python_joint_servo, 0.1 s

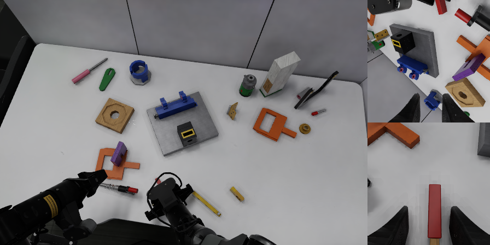R joints 67 117 -42 37 -27 -18, 224 42 20, 51 48 -71, 68 -74 0, 38. L joints -41 44 -25 16 29 100, 199 175 208, 62 -37 -69, -27 72 -63, 20. Camera 101 -46 870, 38 6 -92, 16 -99 0
right.servo_j([1.174, 2.050, -0.725, 0.650, -0.477, -0.311])
right.gripper.move(0.038)
left.servo_j([-0.715, 0.769, -0.443, 0.273, 0.505, 1.742])
left.gripper.move(0.020)

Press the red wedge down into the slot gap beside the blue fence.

right.servo_j([1.166, 2.069, -0.731, 0.633, -0.500, -0.290])
right.gripper.move(0.039)
left.gripper.move(0.019)
